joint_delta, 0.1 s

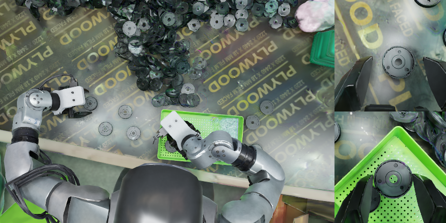R joints -44 -34 46 -32 97 68 -60, 185 -16 62, 35 35 -87, 73 -69 2, 43. L joints -27 68 -30 36 -23 -17 -69, 236 256 28, 16 -59 -79, -96 -27 0, 59. Camera 147 18 878, 10 0 -99, 11 -99 2

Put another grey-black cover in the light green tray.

R508503505500481498511485 L500501500500499499500501
